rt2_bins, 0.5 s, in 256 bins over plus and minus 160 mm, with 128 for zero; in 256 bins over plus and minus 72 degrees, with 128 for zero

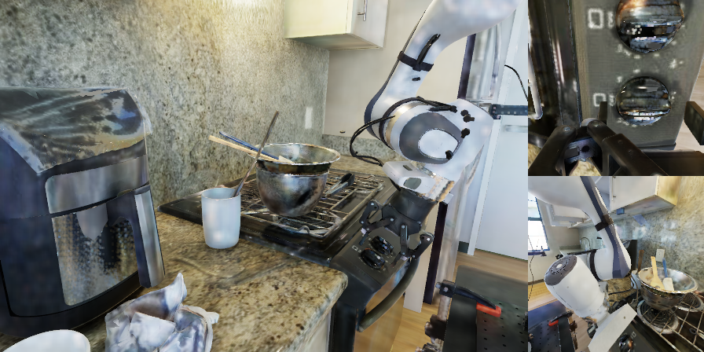R 346 -127 15, 39 6 -92, -92 2 -39, 72. Camera 209 551 355, 52 -81 -25, -84 -55 2

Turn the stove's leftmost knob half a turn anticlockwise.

0 129 128 124 128 129 128 161
